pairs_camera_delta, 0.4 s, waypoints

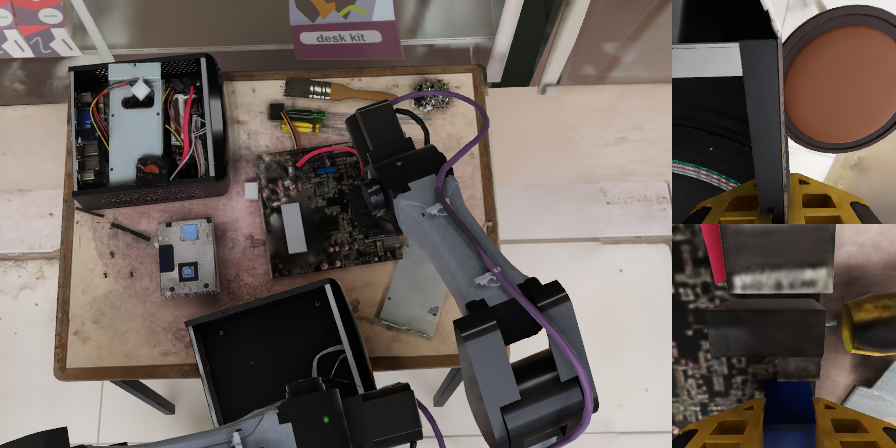R 66 -10 1064, -3 13 99, 99 -14 5, 17. L -20 251 950, 0 28 96, 30 92 -27, 3. Camera 1052, 0 -27 -96

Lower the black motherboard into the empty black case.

R: position x=+1 y=-10 z=-35 rotation rx=-0.7 ry=+0.3 rz=-0.9 grip=-17 | L: position x=+0 y=+0 z=-1 rotation rx=+0.1 ry=+0.2 rz=-0.2 grip=-3
